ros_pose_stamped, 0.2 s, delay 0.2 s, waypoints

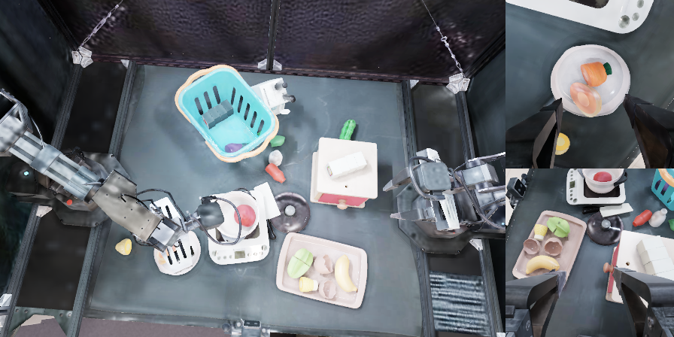R -37 -263 242, -11 64 -76, 99 16 0, 48. L -134 183 121, 3 -9 -100, -88 -47 1, 55. Camera -234 21 923, 34 1 -94, 7 -100 2
right_pose: {position: {x: -0.0369, y: -0.2629, z: 0.2423}, orientation: {x: -0.607, y: -0.716, z: -0.223, w: 0.263}}
right_gripper: {position: 0.0482}
left_pose: {position: {x: -0.1340, y: 0.1832, z: 0.1211}, orientation: {x: 0.857, y: -0.513, z: 0.035, w: 0.029}}
left_gripper: {position: 0.0554}

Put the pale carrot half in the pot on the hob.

right_pose: {position: {x: -0.0368, y: -0.2623, z: 0.2434}, orientation: {x: -0.607, y: -0.717, z: -0.223, w: 0.263}}
right_gripper: {position: 0.0491}
left_pose: {position: {x: -0.1463, y: 0.2062, z: 0.1138}, orientation: {x: 0.868, y: -0.496, z: 0.016, w: 0.017}}
left_gripper: {position: 0.0548}
